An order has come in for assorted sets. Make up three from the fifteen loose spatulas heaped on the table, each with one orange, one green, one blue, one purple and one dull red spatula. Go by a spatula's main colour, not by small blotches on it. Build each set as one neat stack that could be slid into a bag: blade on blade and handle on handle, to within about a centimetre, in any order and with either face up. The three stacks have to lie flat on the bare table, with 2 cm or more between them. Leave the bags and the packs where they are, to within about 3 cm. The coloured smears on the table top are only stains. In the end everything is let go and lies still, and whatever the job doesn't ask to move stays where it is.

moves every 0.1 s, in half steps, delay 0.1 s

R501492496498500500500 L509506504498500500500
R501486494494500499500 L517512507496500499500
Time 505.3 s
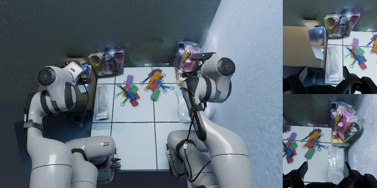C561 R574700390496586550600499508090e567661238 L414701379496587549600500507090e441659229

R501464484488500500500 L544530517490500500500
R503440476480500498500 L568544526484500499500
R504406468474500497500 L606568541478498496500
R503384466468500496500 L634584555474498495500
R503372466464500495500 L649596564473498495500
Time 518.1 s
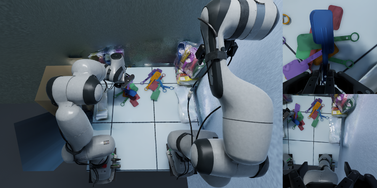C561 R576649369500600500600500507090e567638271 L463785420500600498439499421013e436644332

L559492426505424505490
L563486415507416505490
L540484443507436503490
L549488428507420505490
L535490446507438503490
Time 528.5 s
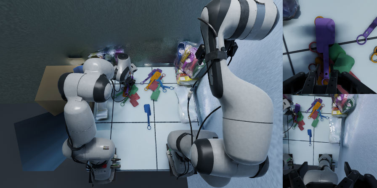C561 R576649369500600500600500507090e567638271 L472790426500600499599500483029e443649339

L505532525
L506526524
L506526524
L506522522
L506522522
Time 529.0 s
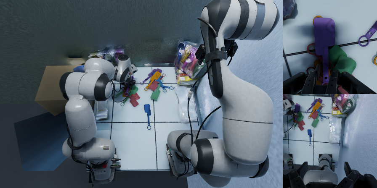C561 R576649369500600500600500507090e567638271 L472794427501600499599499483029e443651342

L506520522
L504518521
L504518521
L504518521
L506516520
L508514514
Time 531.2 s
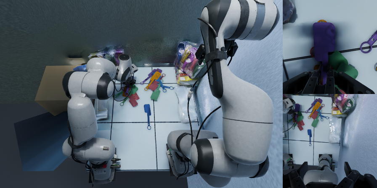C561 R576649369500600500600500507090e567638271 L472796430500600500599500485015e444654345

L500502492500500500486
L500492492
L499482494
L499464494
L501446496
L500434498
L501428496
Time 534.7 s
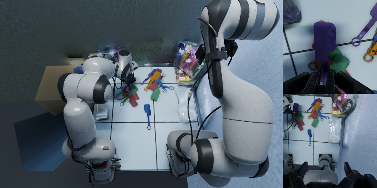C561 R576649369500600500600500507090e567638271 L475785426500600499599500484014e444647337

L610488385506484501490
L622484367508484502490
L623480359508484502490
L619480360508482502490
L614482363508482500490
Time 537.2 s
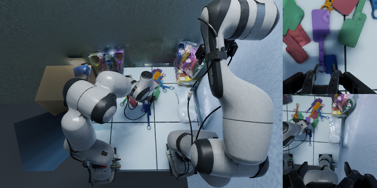C561 R576649369500600500600500507090e567638271 L507786386499600498600500495036e453640320

L485486503
L494488501
L496490501
L496490501
L496490501
L496490501
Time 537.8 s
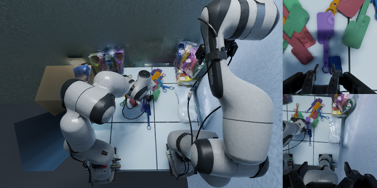C561 R576649369500600500600500507090e567638271 L504785387499600498600501494036e451639319

L496492501
L498494502
hold
hold
hold
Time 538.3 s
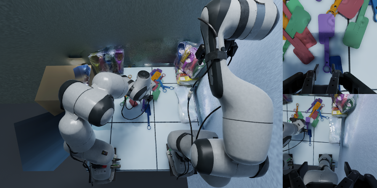C561 R576649369500600500600500507090e567638271 L504783387500600500600500494036e451638317

hold
L502504500
L502504500
L502504500
L502504500
L502504500
L502504500
L503516505
L504528511
L504546529
L506562544
L505566548
L509566549
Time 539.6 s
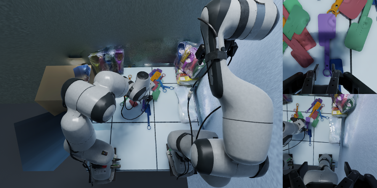C561 R576649369500600500600500507090e567638271 L503787388501600500600499495036e452640320

L511554537
L511542527
L510526520
L509516516
L507508516
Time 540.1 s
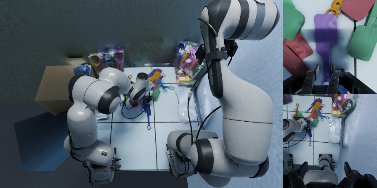C561 R576649369500600500600500507090e567638271 L503797392501600499600499494036e455645330

L505506515
L505506515
L505508515
L506508513
L506508513
L506508513
L506508513
L506506513
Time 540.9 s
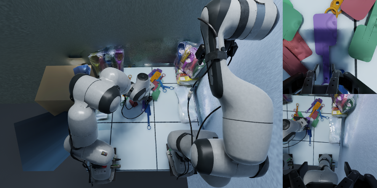C561 R576649369500600500600500507090e567638271 L504798392501600499600499493036e455646331

L506506513
L504504509500498502464
L503502505500498502464
L500500500500498502465
L495502495498500502481
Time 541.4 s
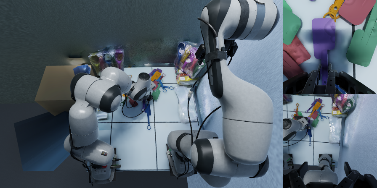C561 R576649369500600500600500507090e567638271 L505798395500600501600500494017e455647332

L495502495498500502485
L495502495498500502485
L495492495498500502485
L495482495
L495464495
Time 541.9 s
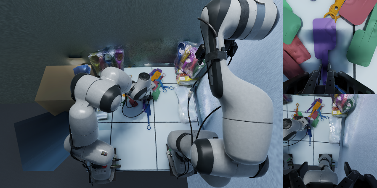C561 R576649369500600500600500507090e567638271 L505798394500600501600500494015e456647332

L497446495
L498432498
L501424496
L503430494
L504440491
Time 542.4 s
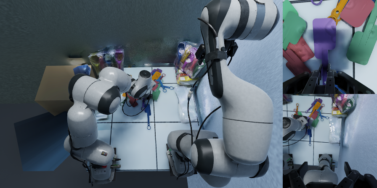C561 R576649369500600500600500507090e567638271 L504793395498600500600502495015e455645329

L502456490
L500466488499502494490
L500474488499502494490
L498478487499502494490
L498478487499504494490
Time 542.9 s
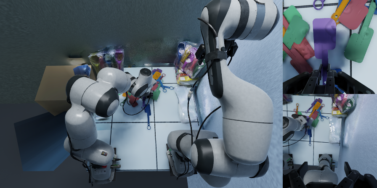C561 R576649369500600500600500507090e567638271 L504789395497600501600503496015e454643326

L498478487499504494490
L498478487499504494490
L496480487
L494484489
L495490493
L499496496
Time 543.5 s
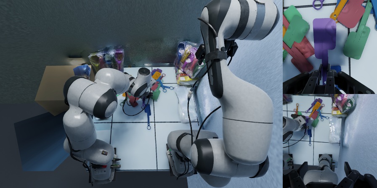C561 R576649369500600500600500507090e567638271 L504787394500600500600500494015e452641324

hold
L504506503
L503506505
L505506505
L505506505
L505506505
L505506505
L505506505
L505506505
L505504505
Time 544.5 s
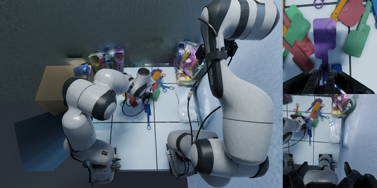C561 R576649369500600500600500507090e567638271 L504786393500600500600500494015e452641323

L505502507
L505500507
L503500505
hold
hold
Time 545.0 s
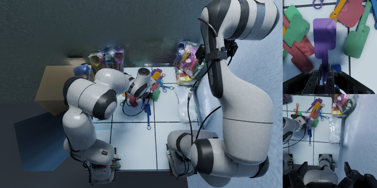C561 R576649369500600500600500507090e567638271 L504786394500600500600500494015e452641323

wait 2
L505496493500498502490
L513492486
L534488464498494502490
L552484443498490502490
L581482410496486501490
L596482386495484503490
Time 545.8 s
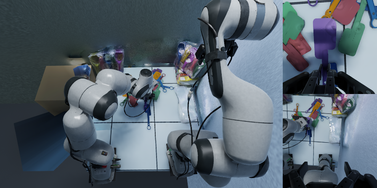C561 R576649369500600500600500507090e567638271 L510786390501600500600499495015e454641323

L603486369495484503490
L602490363495484505490
L583504378495484505490
L563520396495484505490
L536542428497486504490
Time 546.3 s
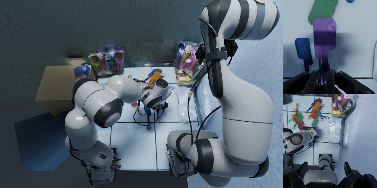C561 R576649369500600500600500507090e567638271 L530786371502600498600498501015e459641319

L520560451497488504490
L507560475499492504490
L498556489501494504490
L494540501504496503490
L497526506
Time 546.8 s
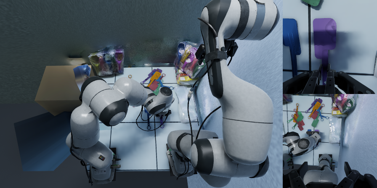C561 R576649369500600500600500507090e567638271 L536795360501600494600499507015e465644322

L497516506
L499510504504498503490
L500510502504498503490
L500510502504498503490
L500510502506498503490
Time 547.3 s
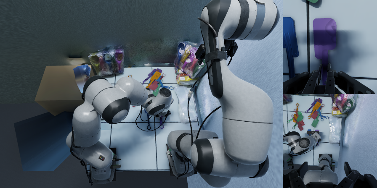C561 R576649369500600500600500507090e567638271 L536798360502600494600499507015e466646324

L498508502505498505490
L498508502
L498508502
L498506502
L498506500
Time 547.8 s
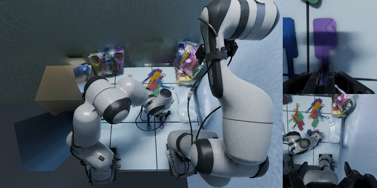C561 R576649369500600500600500507090e567638271 L536798361501600496600499507015e467646324

L496506499
L496506499
L496506499
L496506499
L496506499
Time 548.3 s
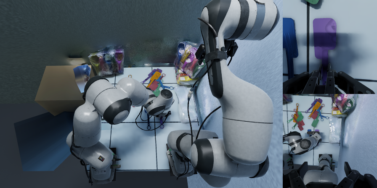C561 R576649369500600500600500507090e567638271 L536798361500600497600500508015e467646324

L496506499
L496506499
L496498499
L496490499
L496490499498500500514
L496490499498500500514
L496490499498500500514
L496490499498500500507
L496482499
